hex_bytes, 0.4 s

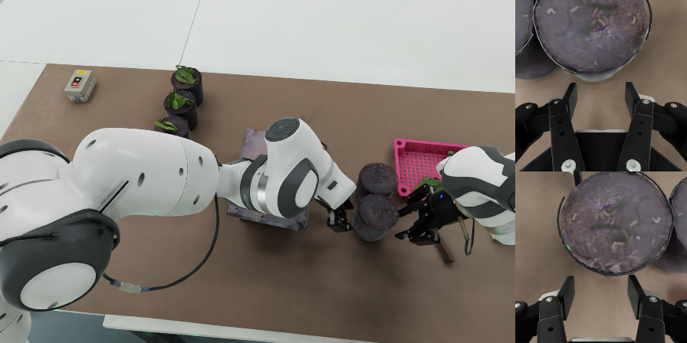R 331 799 371, -48 88 8, 18 1 98, 56. L 214 809 396, 50 86 -10, -17 -2 -98, 56. Camera 864, -1 84 55, 100 1 0

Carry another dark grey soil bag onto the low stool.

8F97F48718007FE7FE5C18F880986D7F47F980C5D5
